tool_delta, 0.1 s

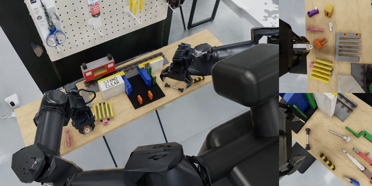R 169 946 690, 0 100 0, 94 0 -35, 106. L -217 927 451, 0 100 0, 89 0 45, 25. Camera 1080, 0 83 56, 100 0 0

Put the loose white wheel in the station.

R500500500500500500501 L500500509500500508500
